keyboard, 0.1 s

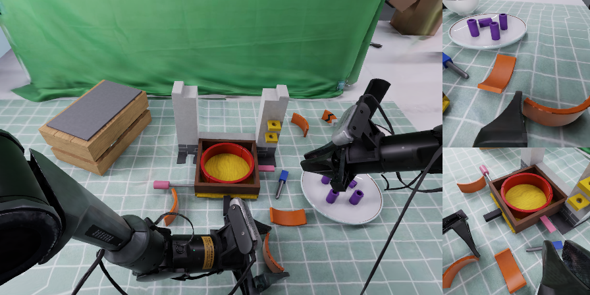R 182 383 329, -67 63 40, 51 1 86, 15. L 107 482 194, 89 42 20, 22 0 -98, 80. Camera 517, 2 73 69, 100 -3 0

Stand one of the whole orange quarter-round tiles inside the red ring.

L> a1 w1 x41
